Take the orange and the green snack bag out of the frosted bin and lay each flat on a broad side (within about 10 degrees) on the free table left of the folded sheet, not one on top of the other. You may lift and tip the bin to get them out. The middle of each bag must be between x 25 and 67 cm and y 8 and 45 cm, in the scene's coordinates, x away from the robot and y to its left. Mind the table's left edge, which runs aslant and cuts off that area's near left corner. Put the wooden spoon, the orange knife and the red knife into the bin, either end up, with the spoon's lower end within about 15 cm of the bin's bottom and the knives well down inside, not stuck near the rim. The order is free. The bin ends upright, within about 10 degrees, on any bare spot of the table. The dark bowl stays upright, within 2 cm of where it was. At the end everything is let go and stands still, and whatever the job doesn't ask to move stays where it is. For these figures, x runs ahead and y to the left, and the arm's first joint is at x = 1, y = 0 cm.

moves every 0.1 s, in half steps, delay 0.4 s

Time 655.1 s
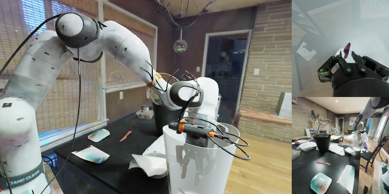C512 R535593348479592467432510572045e440479381

R500330513507500496500
R499334514507500496500
R492354530512494495516
R485374544515490496516
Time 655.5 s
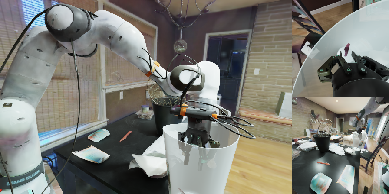C512 R536578349482593468432511572045e435474377

R474410566520484496513
R465436579523478496500
R463460578523478499500
R456480584527476498500
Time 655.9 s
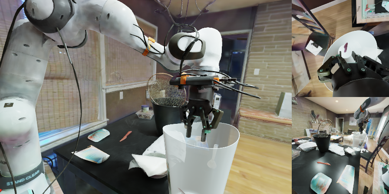C512 R537554351487596474433511573052e427468372

R452492589530476496500
R452496595533474496500
R451496601536474493500
R450496602536472493500
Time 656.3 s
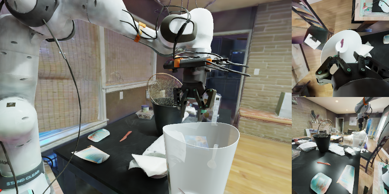C512 R534543360493598481428508569061e419464367

R451496601535472492500
R451496601535472492500
R451494601536472490500
R453494599536474490500
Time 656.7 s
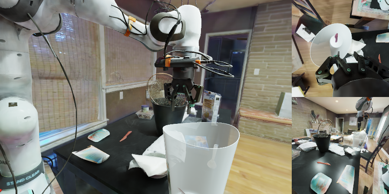C512 R528541373498600494421502562061e411461362

R452498598535474492500
R452500598533474493500
R452504595533476493500
R453512594529478494500
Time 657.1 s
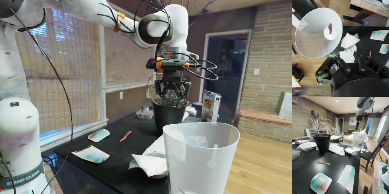C512 R521540388503599510414498551061e403459356

R451520591526480494500e474500485
R451526591525480495500e478500490
R451536585522484495500
R453544578517486496500
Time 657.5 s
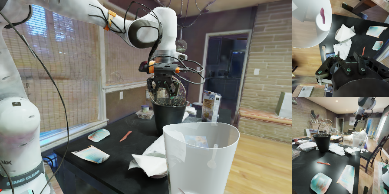C512 R516539400506597522410496543061e398459351

R454548573516488497500
R464538556513490500500
R464538559513490500500
R465538564514490498500
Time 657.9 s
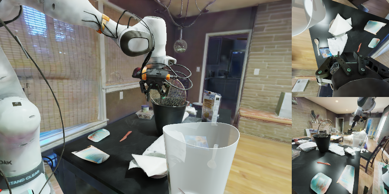C512 R508543414507594532406495535061e394459349

R459544573514490498500
R466538559512492498500
R465540561512492498500
R465542564512492498500
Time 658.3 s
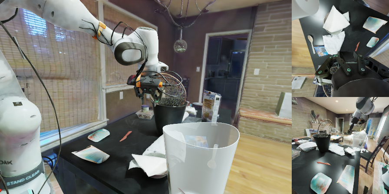C512 R502549422507593536405494531061e393459348

R460546570512492498500
R468540558510492499500
R469542560510492499500
R472546563510492499500
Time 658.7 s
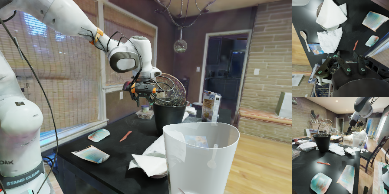C512 R495555433507591541404495528061e393459349

R470552570510492499500
R476548559507492499500
R478552560506492498500
R476554565507492496500
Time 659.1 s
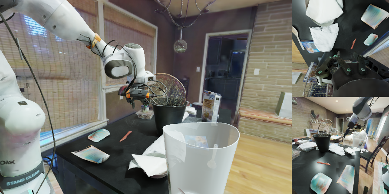C512 R488560441507589545403494525061e394458350

R472558573507492496500
R479552559506494498500
R480554561506494498500
R480554564506494498500
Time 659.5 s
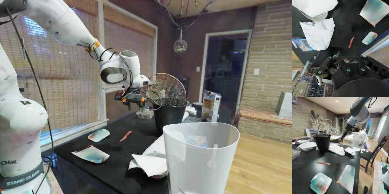C512 R482565450506587549403494522061e396458353

R475558573507492496500
R483552561505494496500
R483556564503494495500
R484556568503494495500
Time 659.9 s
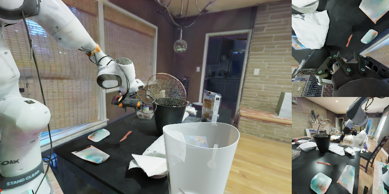C512 R477571458505585553402494520061e398458357

R482558578506492495500
R491550567505494493500
R493560563506492492500
R492570562508492491500
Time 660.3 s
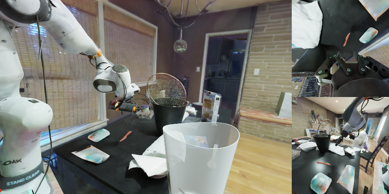C512 R470577466504583556402494517061e400459364

R489576564509490492500
R489588556511488491500
R490596553512488490500
R492594546514486491500
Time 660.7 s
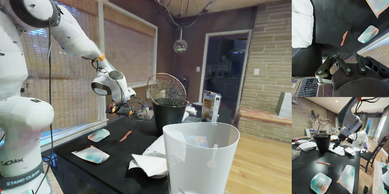C512 R464583473503581559401494514061e401460373

R499594543514488491500
R506588539514488491500
R512578537514492491500
R521558532511494491500
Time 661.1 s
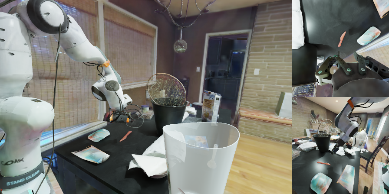C512 R458596477502577564400496509061e403463385

R528548531509496492500
R531540531509498492500
R533536533509498492500
R531534531508498494500
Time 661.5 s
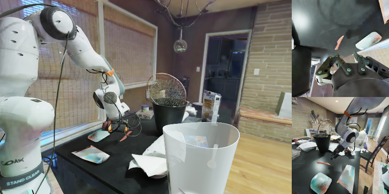C512 R454607479500575566400496504061e405467393

R532530528506498492500
R532528528506500492500
R532526528506500492500
R530526530508500494500
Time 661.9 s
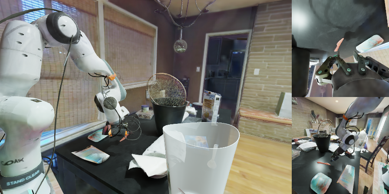C512 R453611479500574567400497503061e406469397

R530526530508498494500
R530522530508500494500
R532516526506500492500
R532512526506500492500
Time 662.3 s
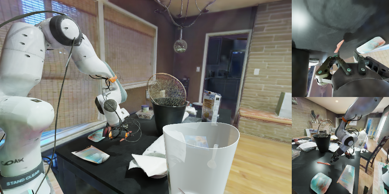C512 R454614480500574567400497503061e406470400

R531508524506500492500
R531508524505500493500
R531508524505500493500
R531508524505500493500
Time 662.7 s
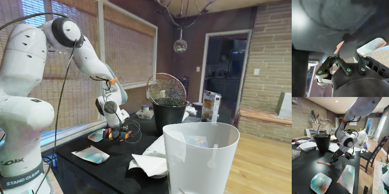C512 R454616480500574567400497503061e407472402

R529508522505500493500
R529508522505500493500
R525510518506500495500
R521508516505500496500
R520506515505500496500
R518504516505500496500
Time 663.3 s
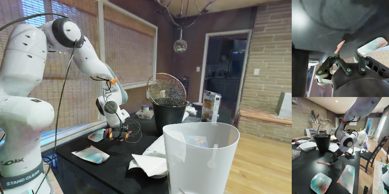C512 R455616481500574568400498503061e407472402

R518504516505500496500
R517504514505500496500
R517504514505500496500
R517504514505500496500
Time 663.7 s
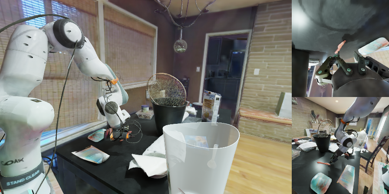C512 R455617482500573568400498503061e407473403

R517504514505500496500
R517504514505500496500
R517506511
R512506508
R507504505
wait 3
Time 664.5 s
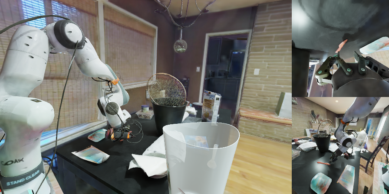C512 R457617483501572569400499503061e407473404

hold
hold
hold
R498516507
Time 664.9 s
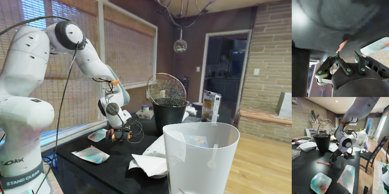C512 R458617484502572569400500503061e408474405

R500532516
R498550523500498500500
R499560527
R498560525
R498544520
R497538515
R496530511
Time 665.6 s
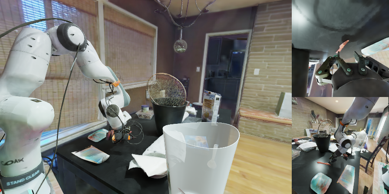C512 R458620485502571570400500503061e408476407

R495526509
R494526508e488520526
R492526506e485520526
R494526505
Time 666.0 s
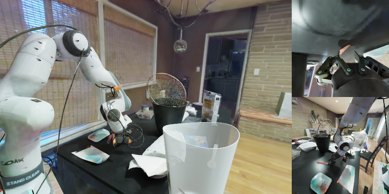C512 R458627487501572570400500502061e409481413

R494526502
R497520503
R497512503
R497506503
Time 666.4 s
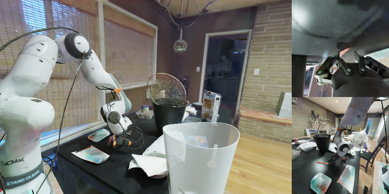C512 R458630488501571570400500502061e409483416

R496506501
R496506501
R496506501
R496506501
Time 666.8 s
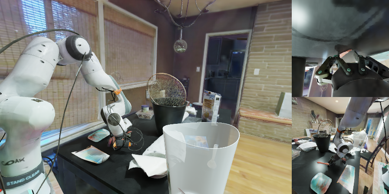C512 R458632488501571570400500502061e409485417

R494506499
R494506499
R494506499
R494506499
R494506499
R494506499
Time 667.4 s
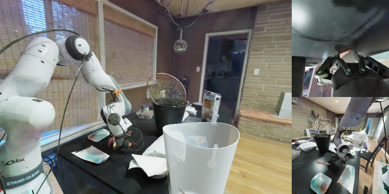C512 R458632489501571570400500502061e408485418

R496506498
R496506498
R496506498
R496506498
R496506498
R496506498
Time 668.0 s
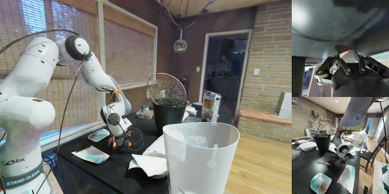C512 R458632489501571570400500502061e408485418

R496506498
R496504498498498501460
R496504498498498501460
R496506498498498501460
R490506498498498501460
R488508495497498503462
R488502492497498503471e494504505
R488500492497498503479e494504505
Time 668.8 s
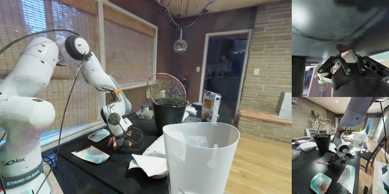C512 R459632489502571570400501502039e408485418

R489500491497498503480
R489500491497498503480
R491500489
R493500488e504502502
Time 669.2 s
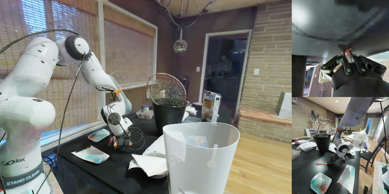C512 R459631489502571570400501503021e408485418

R493500488e506502501
R493500488e506502501
R493500488e506502501
R493500488e506502501
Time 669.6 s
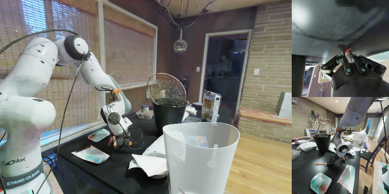C512 R459631490502571570400501502021e407485418

R493472488
R493446488
R502408480
R512368474497502503490
R529338460498506501490
R526358465501508502490
R530354452503510503490
R537358435498510504490
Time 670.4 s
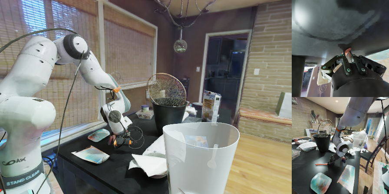C512 R458629488500574568400500501021e406483416

R548352421497512505490
R540378438500510503490
R541372434503510503490
R542370426498510504490
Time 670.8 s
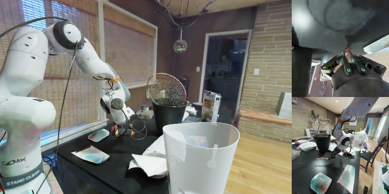C512 R463613484502576565400499503021e405473405

R552358415497512505490
R538380437501510504490
R537374432503512503490
R539372425500512503490
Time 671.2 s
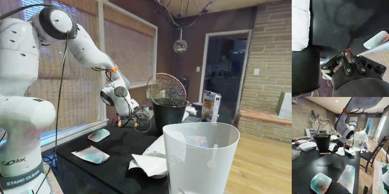C512 R470599476503579561400498508020e405466391

R549362415497512503490
R555350410498514504490
R535382429504510505490
R533382428504510505490
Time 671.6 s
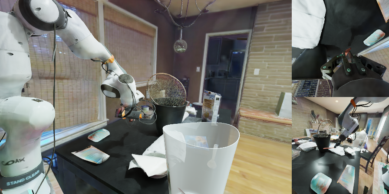C512 R479584466504583556401496512020e404461374

R535382426498510504490
R544372419495510504490
R555364407493512504490
R562364396493514504490
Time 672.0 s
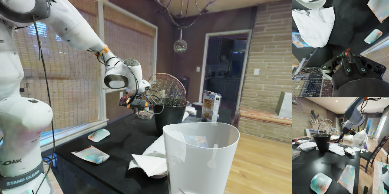C512 R487569457506585553402496518020e402459360

R558388394490516503490
R550410398490516503490
R544428403488514505490
R530446430491510502490
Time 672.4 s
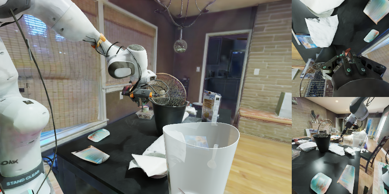C512 R493555446506587549403494522020e397459352

R531448427491510502490
R533450421491510502490
R538446408488512502490
R534450422491510502490
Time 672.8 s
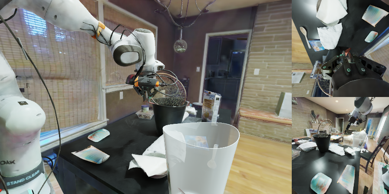C512 R500545432507590543405493530020e394459348

R536450418491512502490
R536450415488512502490
R543448404487514503490
R537454420488512502490
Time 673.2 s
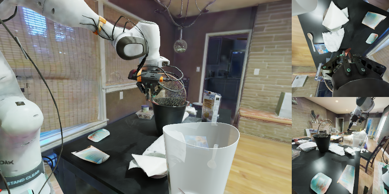C512 R505540422507592538407493535020e393459347

R538454418488512502490
R540454414488512502490
R545452405487512503490
R540456420490510503490
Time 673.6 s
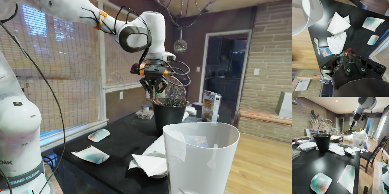C512 R509537413507594533408493539020e393459347

R540456417488512502490
R540454414487512503490
R544452403487514503490
R537454420488512502490
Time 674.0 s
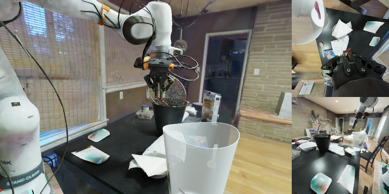C512 R513533402506596528411493544020e394459348

R539454415488512502490
R539452413487512503490
R543450402485512504490
R537454417488510502490
